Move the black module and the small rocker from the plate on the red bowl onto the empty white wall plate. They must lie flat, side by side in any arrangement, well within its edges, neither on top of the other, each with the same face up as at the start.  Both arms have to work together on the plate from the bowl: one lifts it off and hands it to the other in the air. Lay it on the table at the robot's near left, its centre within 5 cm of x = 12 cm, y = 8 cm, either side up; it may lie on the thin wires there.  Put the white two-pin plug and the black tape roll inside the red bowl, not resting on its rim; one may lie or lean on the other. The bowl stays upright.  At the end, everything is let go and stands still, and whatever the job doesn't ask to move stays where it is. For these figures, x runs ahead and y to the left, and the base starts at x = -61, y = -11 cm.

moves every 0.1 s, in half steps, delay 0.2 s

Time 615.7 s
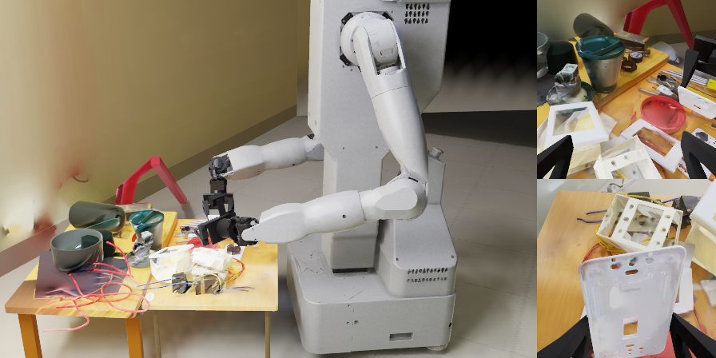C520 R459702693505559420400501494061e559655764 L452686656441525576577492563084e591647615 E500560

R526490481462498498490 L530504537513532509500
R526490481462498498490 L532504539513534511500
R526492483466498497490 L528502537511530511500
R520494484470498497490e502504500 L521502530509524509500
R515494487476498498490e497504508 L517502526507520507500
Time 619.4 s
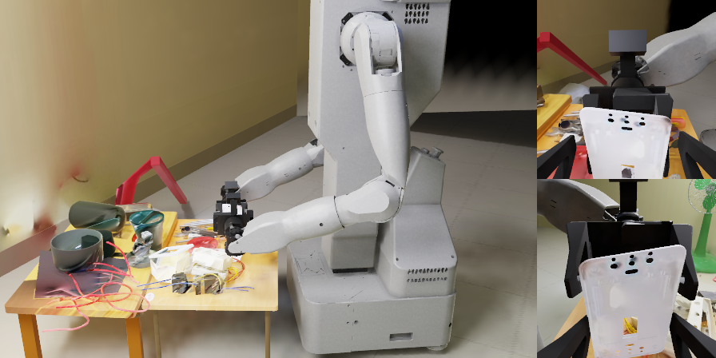C520 R470695684510499401401500490061e563655762 L470687686489499599599501511080e577650620 E500560

L500504504
L500504502500500500460
L500502502500500500460
L500502502500500500460
L500502502500500500460
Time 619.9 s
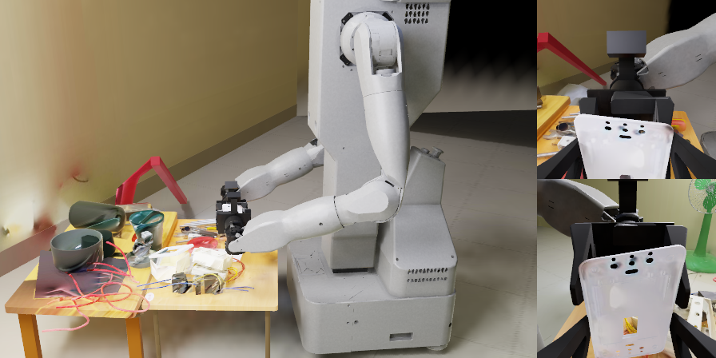C520 R471695684510499401401500490061e563655762 L470687687489499599599500511064e577651621 E500560

L500504502500500500460
L500504502500500500460
hold
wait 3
R500502498498500500516
R500502500498500500516
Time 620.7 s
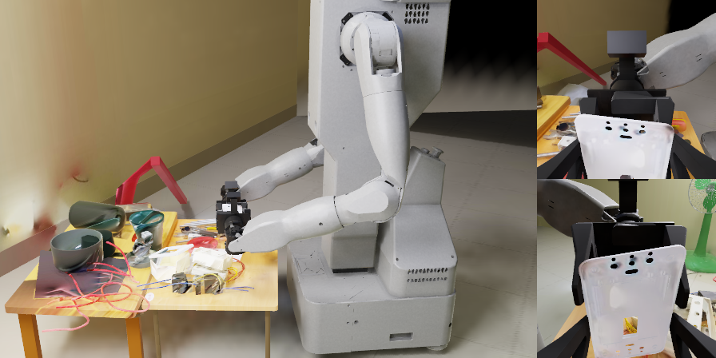C520 R470695684510500401401500490061e563655762 L470687688489499599599500511063e577651621 E500560

R500504500500500500514
hold
hold
hold
hold
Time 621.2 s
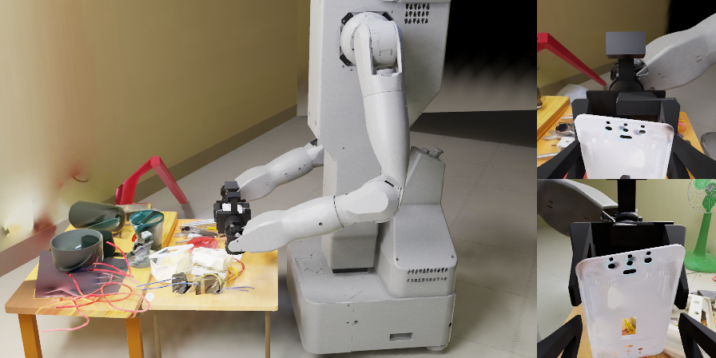C520 R470695684510500401401500490075e563655762 L470687688490498599599500510063e577650620 E500560

R498502524 L503504474498500500490
R495504546 L507504452496500500490
R481514564516502500500 L515514449480500496490
R471522571530504501500e491498569 L517520447466498497490
R479514546522502500500e493498554 L519516470476500498490
R480514534526500501500 L520516480478500498490
R476518522534502501500 L520520484468500495490
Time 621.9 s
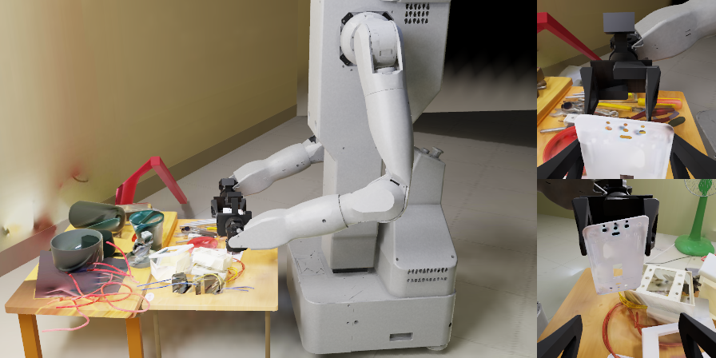C520 R466698696508510401400501492075e562655770 L471689679489513599599501511063e580648613 E500560

R472514519538502502496 L528522483460502496490
R465514527538502502500 L523522474460502496490
R465518531540502502495 L523520474462500496490
R465518529540502502500 L521518476462500496490
R467516525538502502500 L522518478460502496490
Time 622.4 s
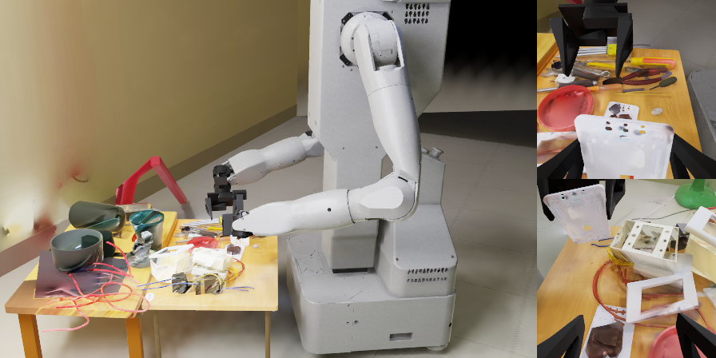C520 R460702702506540409400503495071e558653778 L476693675490542590599500511063e584644605 E500560

R467514527538504502500 L524522480460502496490
R467514527540504502500 L520518478462500496490
R467514527540502502500 L518516478462500496490
R465514527538502502495 L518516478462500496490
R463514526538504502495 L516516478462500498490
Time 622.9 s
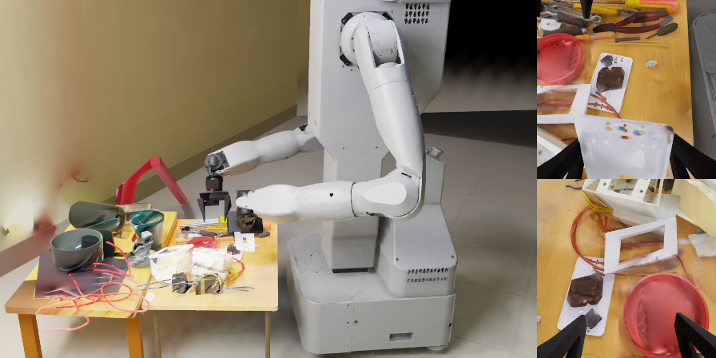C520 R452707709504570428400504499069e551652783 L481698670493571570599500511063e585639597 E500560

R463514528540504502500 L511514475460500498490
R465514527540502502500 L513514475460500498490
R463514528538502502500 L512516477462500498490
R461514530538504502500 L513520475462500496490
R462518534540504500495 L515532475462500496490
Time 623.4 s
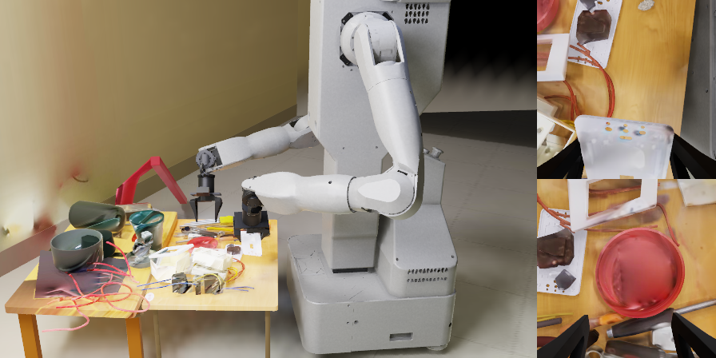C520 R444710715501590457400502502064e541649785 L486703665495591540599500511063e583637592 E500560

R463518530540504500495 L511536475462500498490
R465518527534504501495 L506552481472500497490
R470518521526504503500 L501562486484500498490
R478520518520502500500 L499562486488500499490e509526535
R487518511514502499500 L502542498494500499490e514526536
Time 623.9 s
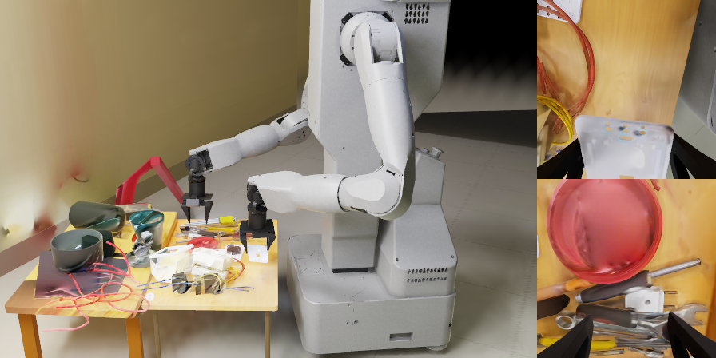C520 R436715723500599488400500505058e529646784 L490713660499599512599500510063e577637591 E500560

R494522503508502499500 L509536511
R498528500 L509536507
R500530500504500500500 L506534501
R500526500 L506530501
R500518498 L504520504e514516523
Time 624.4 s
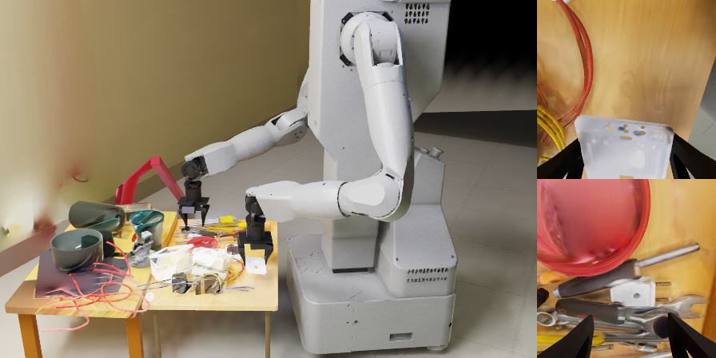C520 R433720726500600498400500507057e524645781 L489722658498600507599501511063e578640597 E500560

R500514498 L504512504e516514522
R500516498e508510481 L509510507
R500520498e508510479 L508506503
R505520492 L506506501
R509520495 L506506499
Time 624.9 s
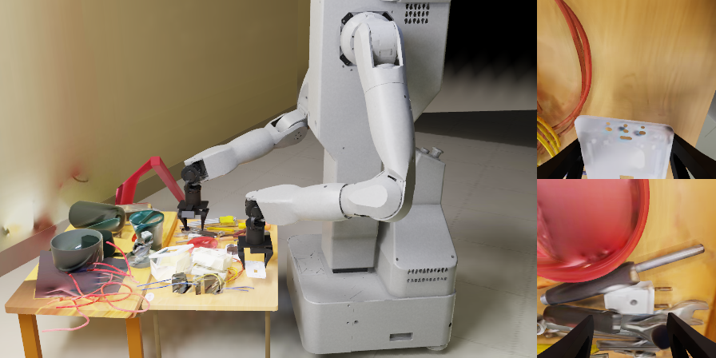C520 R432723726499600499400499507057e525646779 L489725658498600508599501511063e580642600 E500560

R508516499 L504504500
R506510499 L502504500e509508511
R504508498 Le507508511
R506508499 L504506504
R506506499
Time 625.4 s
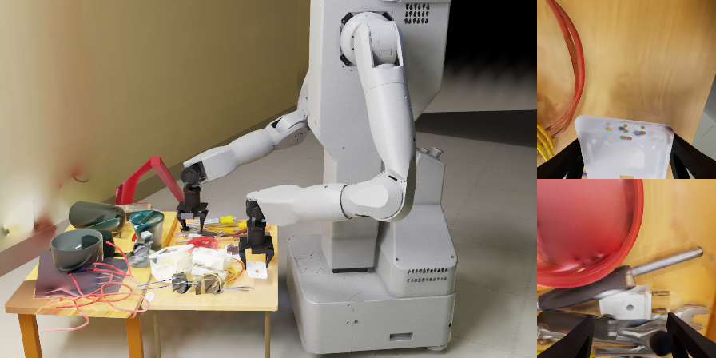C520 R432724726499600499400499507057e525646777 L490725658499600508599500511063e580642601 E500560

R504506498 L496502498
hold
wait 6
R500506500502496500500
R500510500502492500500
R500514502502492498500 L500514498
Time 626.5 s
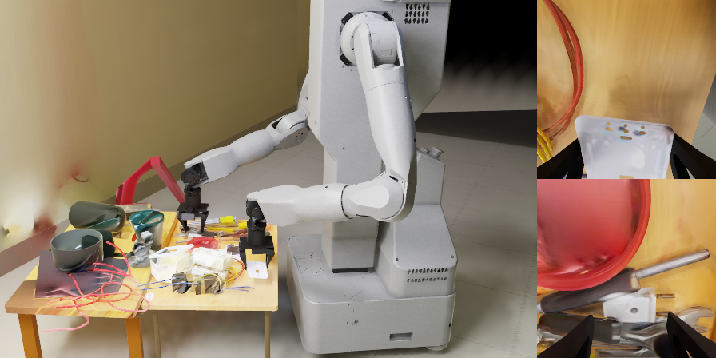C520 R433725726499600499400499507057e525646777 L490725659499600508599500511063e581643602 E500560

R497516506 L500522498498500502490
R495514506 L500524498
R496512502 L500520500e508512519
R498514500 L502518502e510512519
R498514500 L505518507
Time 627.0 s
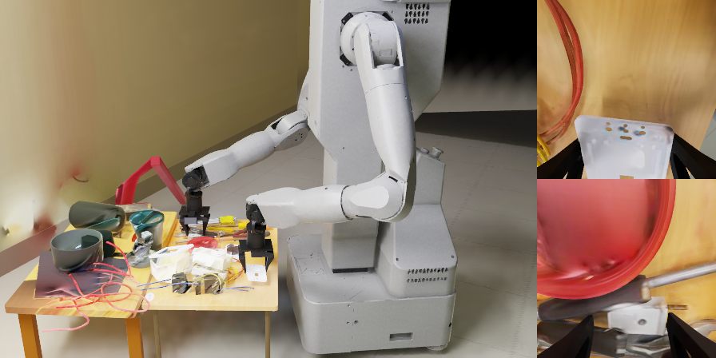C520 R434729726501600500400501503057e525646776 L489728658498600507599501511063e581643603 E500560

R498510500 L504510502
R498506502 L502506500
R498502502500500500460 L500504500500500500514
R498502502500500500460 L500504498500500500513
R498502502500500500460 L500504498500500500512
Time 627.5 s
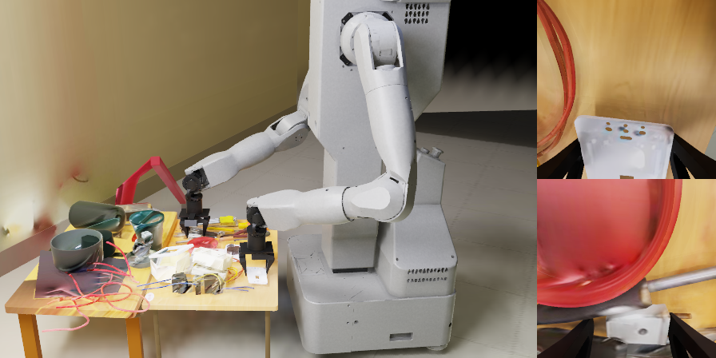C520 R434730726500600500400500503051e525646775 L490730659498600507599501511063e582644605 E500560

R498504502500500500460
R498504502500500500460
R500502502
hold
R500492500 L500482500
R500480500 L500460500
R500458500 L501426494
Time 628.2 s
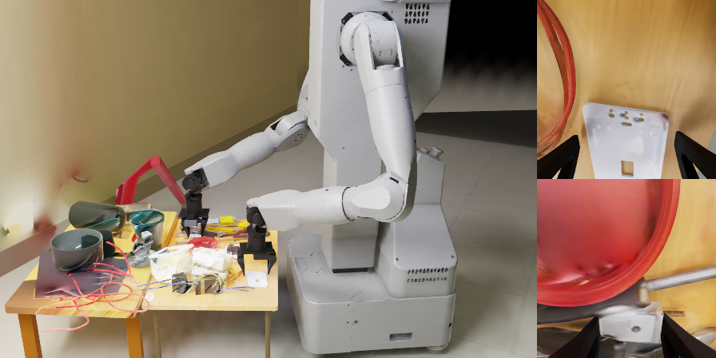C520 R434730726501600500400501502045e525646776 L490730659498600507599501510074e582644604 E500560

R498442502 L500406480
R508438479500502502490 L501408452
R521440454500504502490 L503418434e523468448
R529462433 L510446443e526478466
R532484423500502502490 L513472467
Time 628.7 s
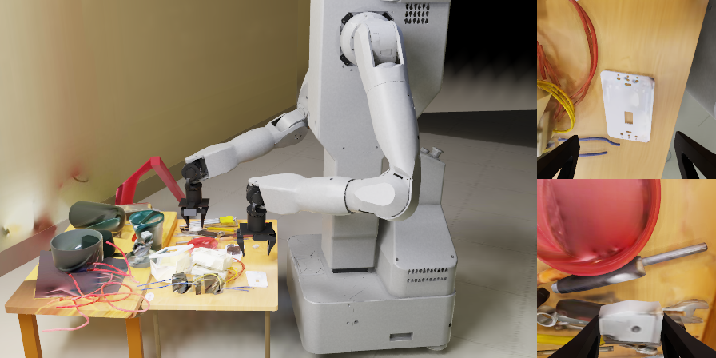C520 R435718724501600500400501504045e525646779 L489710654498600508599501510074e583640596 E500560

R532494425500504500490 L518484484
R529502433e521518448 L511490491
R524506442498504500490e525520446 L504496498
R528512442 Le507508509
R526512458 Le509510513
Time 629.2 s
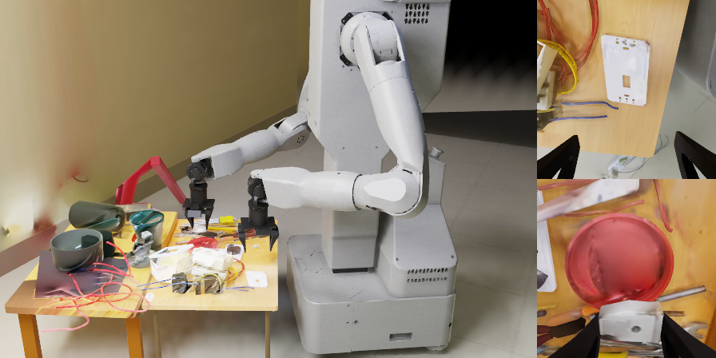C520 R440714708499600501400499506045e527648772 L491704647498600507599501510074e587636591 E500560

R514520483
R504526498e521512470 L503502506
R502528504e523512466
R511526495
R514522485
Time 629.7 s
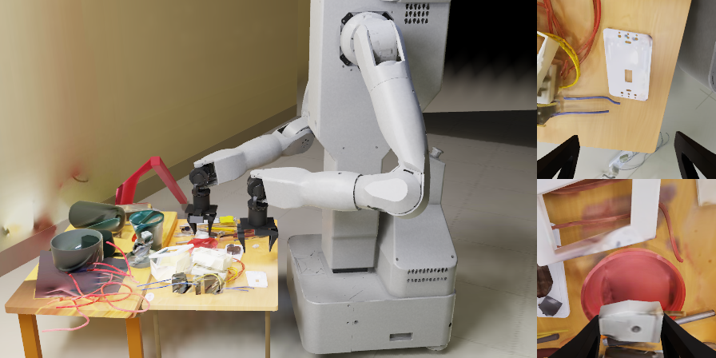C520 R442717702499600500400499508045e530650764 L491703645498600506599501511074e587636592 E500560

R507520493
R502518498e517508476 Le509510511
R504520498e519508472 Le507510513
R509516491 L500504502
R511510489
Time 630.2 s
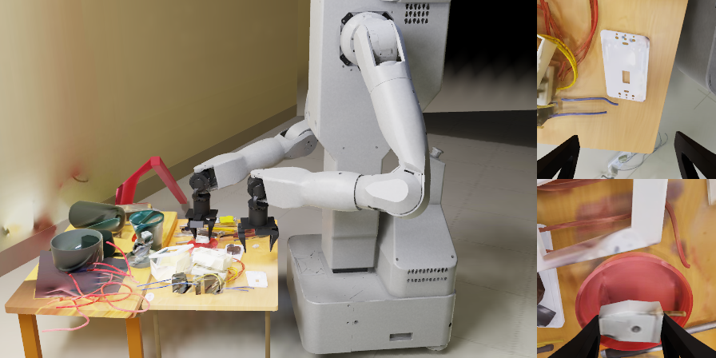C520 R443721702499600500400499508045e533651760 L491703646499600507599501511074e588636593 E500560

R504504496 L498502496
L498502498
R502504502
hold
R502504500
L500504500
L500504500
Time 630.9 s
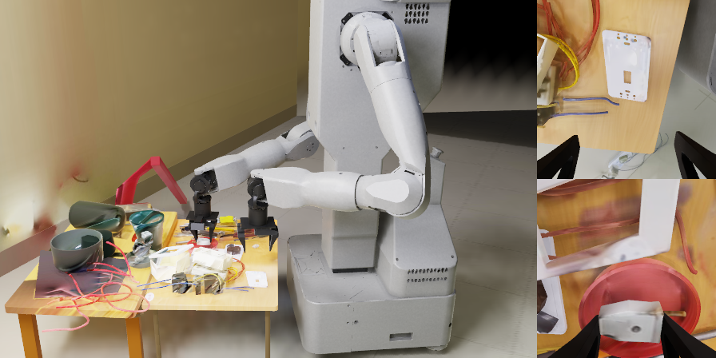C520 R444722701500600500400500508045e534651757 L491703646498600507599501511074e588637593 E500560

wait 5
R498512496500502500490
R497524494
R499528490
R499522488e507504471
R499520492e509504473
R499520490
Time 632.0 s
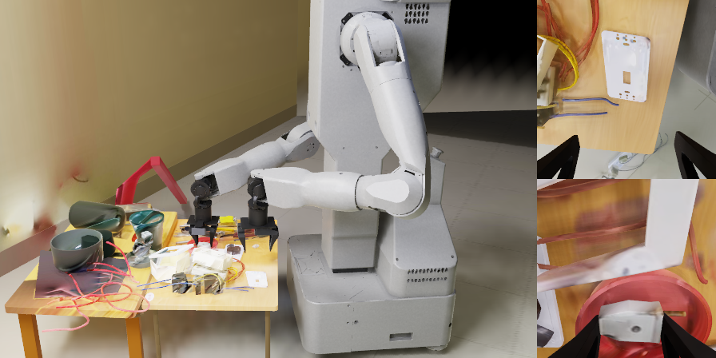C520 R444726701500600500400500508045e535651756 L491703646498600507599501510074e588637593 E500560

R505516492
R504508496
R500502498500502500514
R500502498500502500506
R500502498500500500505
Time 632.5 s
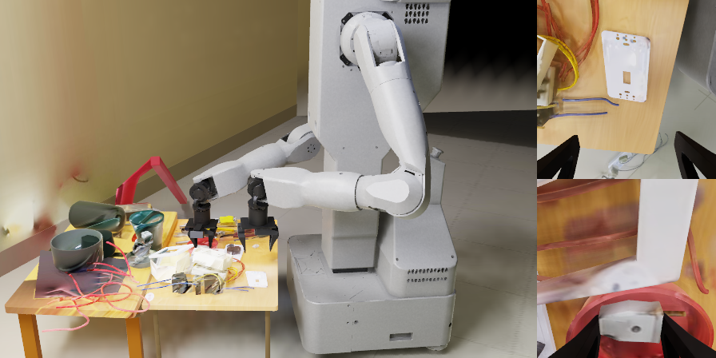C520 R443729700500600500400500509045e535651752 L491703646498600507599501510074e588637593 E500560

hold
hold
hold
R500490500
R500478500
R498450500
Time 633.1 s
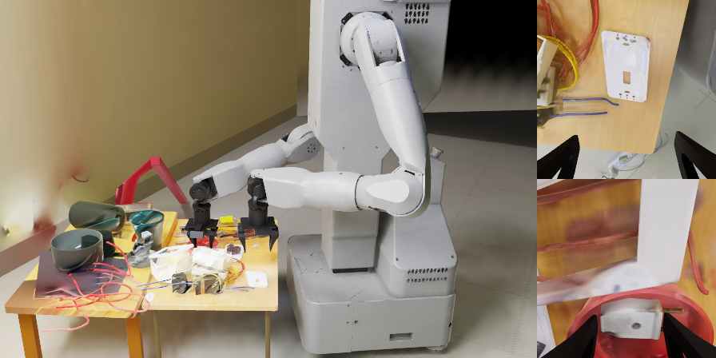C520 R444729700500600500400500509051e535651752 L491703646498600507599501510074e588637593 E500560

R496430504
R471440525500498504500
R452460541498494504500e480498518
R449472547498492500500e474496518
R443480549496492500505
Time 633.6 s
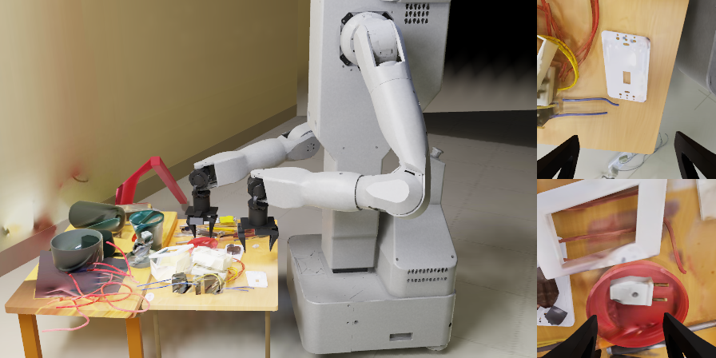C520 R443716700500600498400500507051e534651756 L491703646498600507599501510074e588637593 E500560

R439488548496492502505
R441496550496492500500
R458500540498494500500
R454496538498494502500
R448496541496492502500e457484528
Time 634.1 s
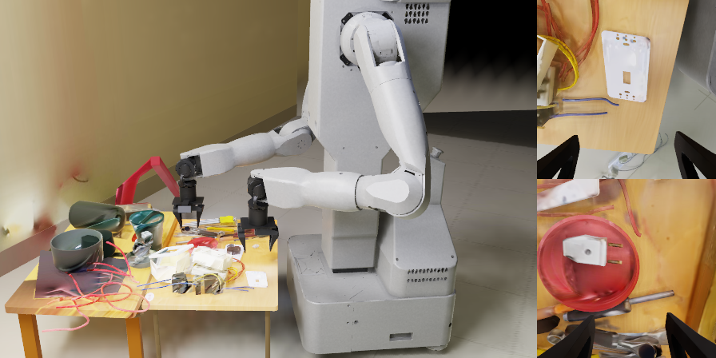C520 R430712711501600495400501500055e526648760 L491703646498600507599501510074e588637593 E500560

R441498550496492500500e449480531
R449494547
R449492547498496502507
R447496543494490499507
R443498549496490500500
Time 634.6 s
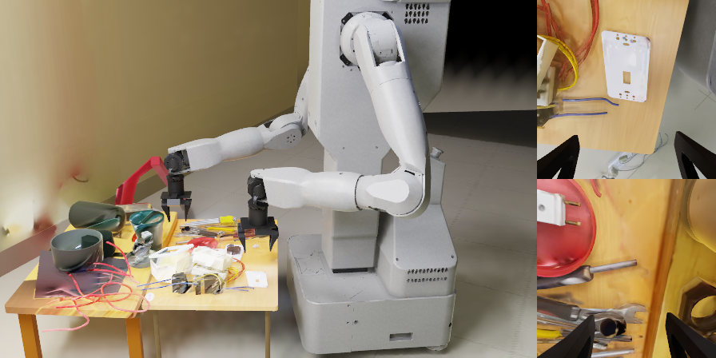C520 R418711721501600492400500494056e517644765 L491703646498600507599501510074e588637593 E500560

R458498536
R452492537498494502500
R445494543494492499500
R437494552494492499500
R452490541
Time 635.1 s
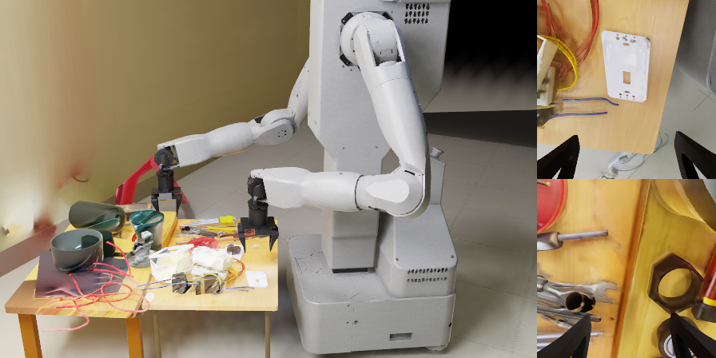C520 R408711729503599488401501486061e509640766 L491703646498600507599501510074e588637593 E500560

R452494539498496502507
R450500537496492500507
R456508542496494498500
R459496528498496502500
R473508513
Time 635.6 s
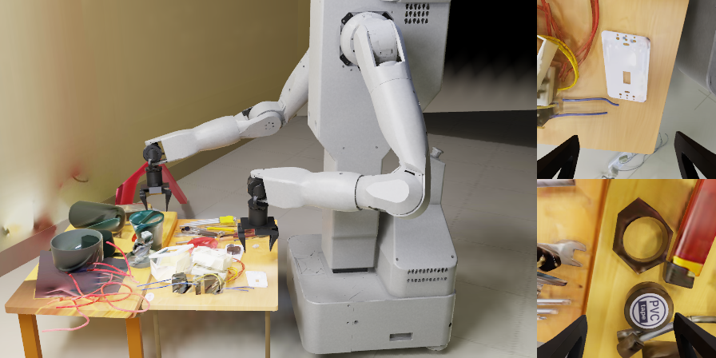C520 R397711740504599485402501480067e498632767 L491703646498600507599501510074e588637593 E500560

R485522505
R496528502498498498500
R498524500
R500516500
R498512500
